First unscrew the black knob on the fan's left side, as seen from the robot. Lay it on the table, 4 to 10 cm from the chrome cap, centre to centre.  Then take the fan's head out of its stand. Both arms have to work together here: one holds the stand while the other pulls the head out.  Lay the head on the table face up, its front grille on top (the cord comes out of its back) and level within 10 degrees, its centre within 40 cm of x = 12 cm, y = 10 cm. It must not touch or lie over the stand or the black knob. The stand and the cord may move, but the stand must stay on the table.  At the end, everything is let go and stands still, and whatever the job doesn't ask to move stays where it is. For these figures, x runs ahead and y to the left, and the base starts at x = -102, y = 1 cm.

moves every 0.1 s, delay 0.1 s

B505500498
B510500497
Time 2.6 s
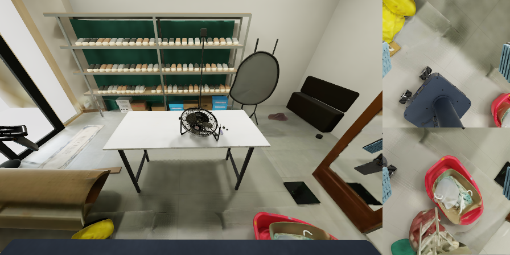C536 R624578311500595530576481562086 L375576315499595531575480564085 E500536

B515500496
B518500495
B519500494
B519499494
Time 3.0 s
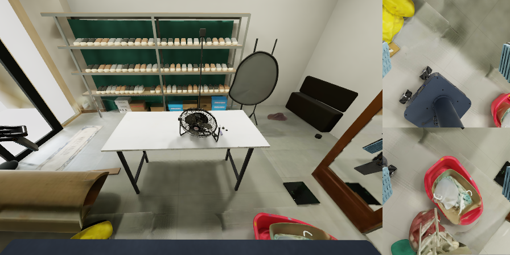C536 R624578311500595530576481562086 L375576315499595531575480564085 E500536

B519499494
B519499494
B519499494
B519499494
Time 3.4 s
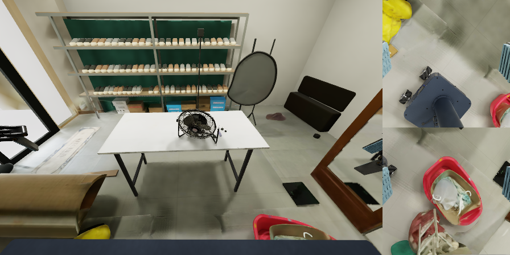C536 R624578311499595530576481562086 L375576315499595531575480564085 E500536

B519499494
B519499494
B519499494
B519499494
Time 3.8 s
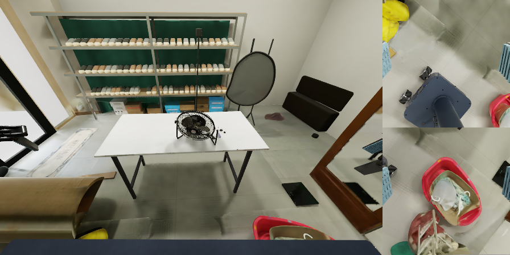C536 R624578311499595530576481562086 L375576315499595531575480564085 E500536

B519498494
B519498494
B519498494
B519499494
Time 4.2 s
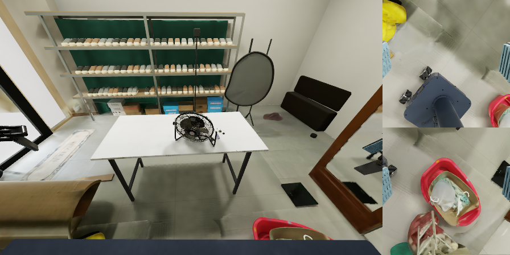C536 R624578311499595530576481562086 L375576315499595531575480564085 E500536

B519499494
B519499494
B519499495
B519498495
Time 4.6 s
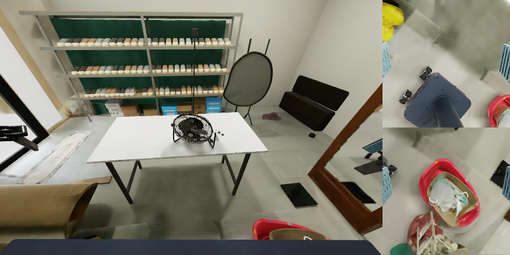C536 R624578311499595530576481562086 L375576315499595531575480564085 E500536

B519498494
B519498494
B519499494
B519499494
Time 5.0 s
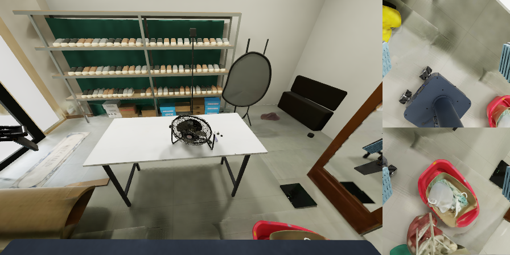C536 R624578311499595530576481562086 L375576315499595531575480564085 E500536

B519499494
B519499494
B519499494
B519499494
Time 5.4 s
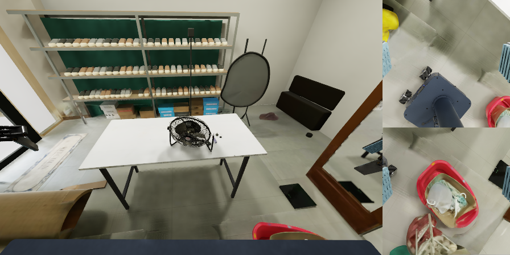C536 R624578311499595530576481562086 L375576315499595531575480564085 E500536

B519498494
B519498494
B519498494
B519499494
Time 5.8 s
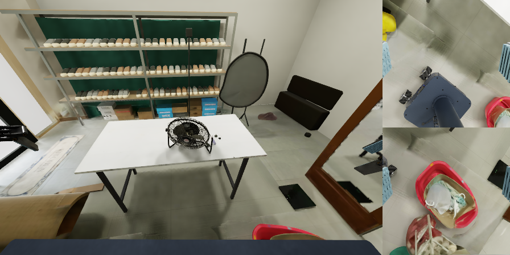C536 R624578311499595530576481562086 L375576315499595531575480564085 E500536

B519499494
B519499494
B519499494
B519499494
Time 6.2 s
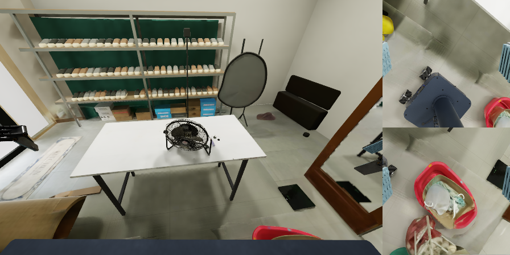C536 R624578311499595530576481562086 L375576315499595531575480564085 E500536

B519499495
B519498494
B519498494
B519498494
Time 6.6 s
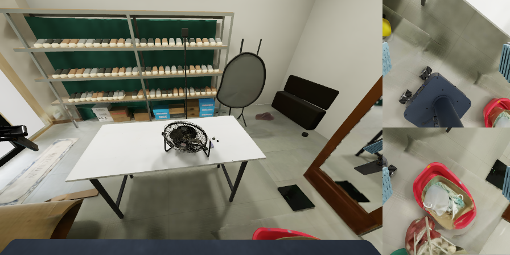C536 R624578311499595530576481562086 L375576315499595531575480564085 E500536

B519499494
B519499494
B519499494
B519499494
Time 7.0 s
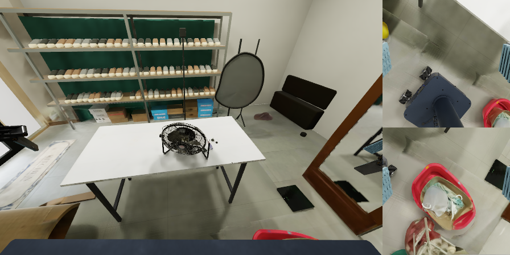C536 R624578311499595530576481562086 L375576315499595531575480564085 E500536

B519499494
B519499494
B519499494
B519498495
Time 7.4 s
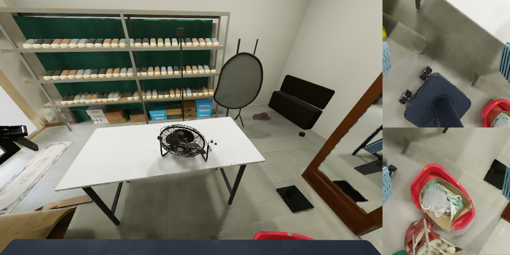C536 R624578311499595530576481562086 L375576315499595531575480564085 E500536

B519498495
B520498494
B520499494
B520499494
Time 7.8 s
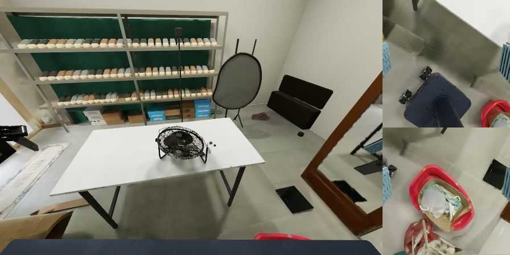C536 R624578311499595530576481562086 L375576315499595531575480564085 E500536

B519499494
B519499494
B519499494
B519499494
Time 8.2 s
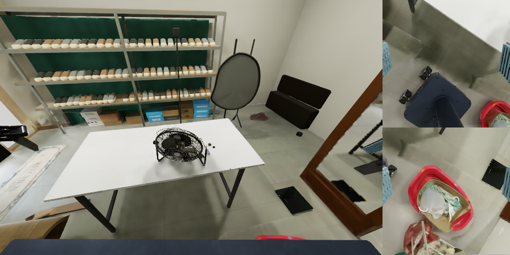C536 R624578311499595530576481562086 L375576315499595531575480564085 E500536

B519499494
B519499494
B519498494
B519498494
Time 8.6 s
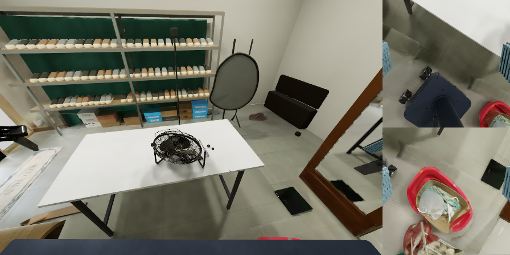C536 R624578311499595530576481562086 L375576315499595531575480564085 E500536

B519498494
B519499494
B519499494
B519499494
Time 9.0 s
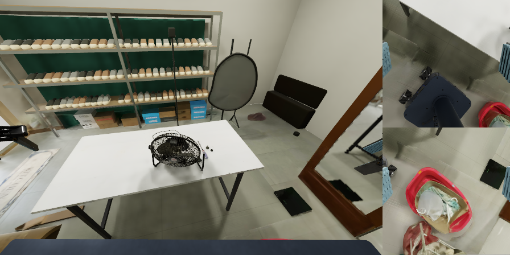C536 R624578311499595530576481562086 L375576315499595531575480564085 E500536

B519499494
B519499494
B519499494
B520499494
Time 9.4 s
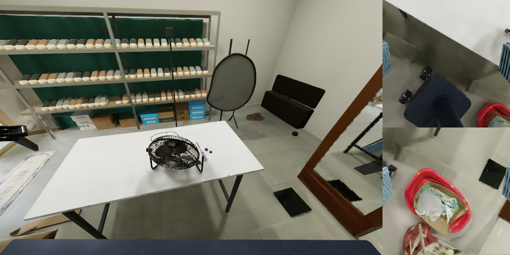C536 R624578311499595530576481562086 L375576315499595531575480564085 E500536

B520499494
B520499494
B519498494
B519498494
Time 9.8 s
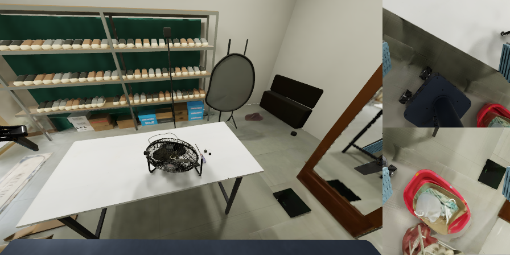C536 R624578311499595530576481562086 L375576315499595531575480564085 E500536

B519498495
B519499495
B519499494
B519499494
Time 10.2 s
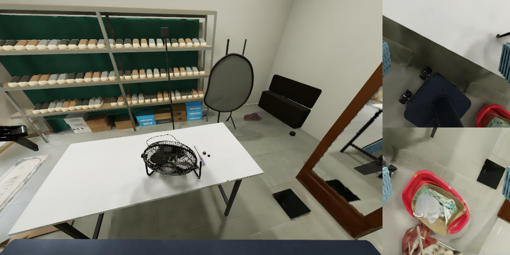C536 R624578311499595530576481562086 L375576315499595531575480564085 E500536

B519499494
B519499494
B519499494
B519499494
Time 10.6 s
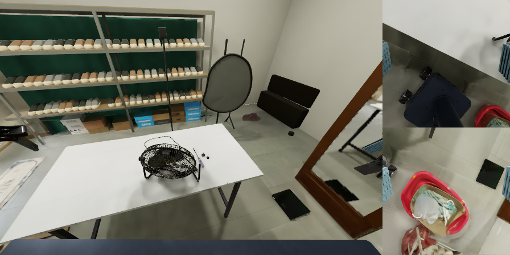C536 R624578311499595530576481562086 L375576315499595531575480564085 E500536

B519499494
B519499494
B519499494
B519499494
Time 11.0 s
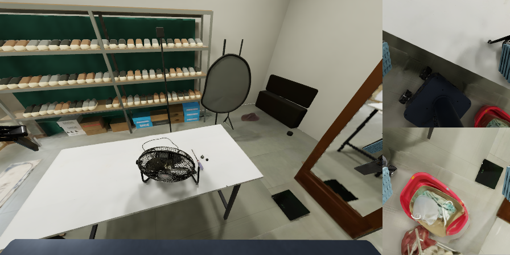C536 R624578311499595530576481562086 L375576315499595531575480564085 E500536

B519499494
B519499494
B519499494
B520498494
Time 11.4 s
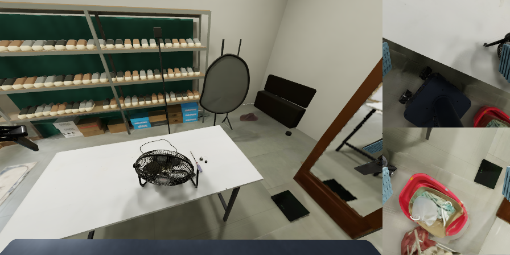C536 R624578311499595530576481562086 L375576315499595531575480564085 E500536

B520498495
B520498494
B519499494
B519499494
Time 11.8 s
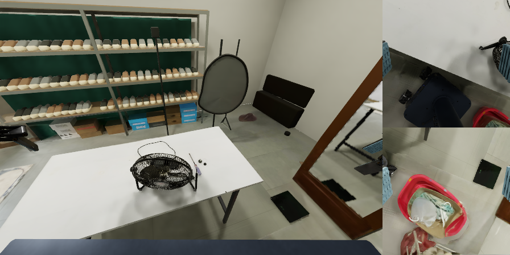C536 R624578311499595530576481562086 L375576315499595531575480564085 E500536

B519499494
B519499494
B519499494
B519499494
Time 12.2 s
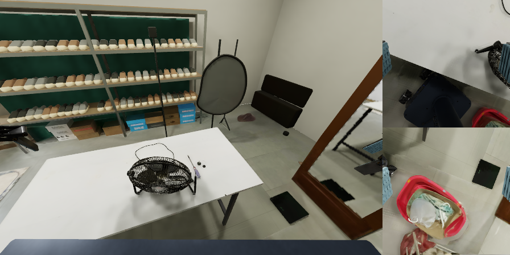C536 R624578311499595530576481562086 L375576315499595531575480564085 E500536

B519499494
B519499494
B519499494
B519499494
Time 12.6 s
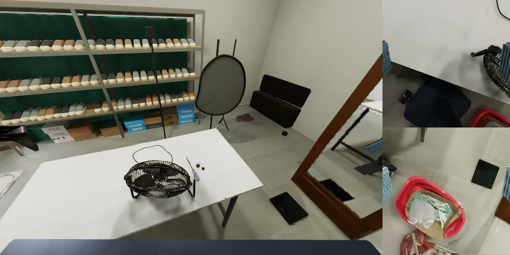C536 R624578311499595530576481562086 L375576315499595531575480564085 E500536

B519499494
B519499494
B520499494
B520499494
